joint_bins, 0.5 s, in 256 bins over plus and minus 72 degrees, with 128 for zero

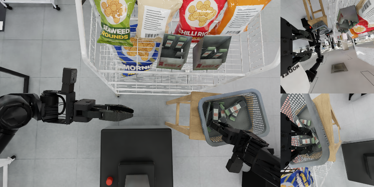R joints -46 -83 110 -111 76 6 26, 232 -393 -90, 32 3 -95, 19 98 9, 30. L joints -18 49 -35 -99 94 57 -43, 293 23 194, -10 -100 1, -27 4 96, 43. Camera 300 6 697, 11 -3 -99, -2 -100 3

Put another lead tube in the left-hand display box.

125 119 126 115 120 128 135 50 128 128 128 128 128 128 128 118
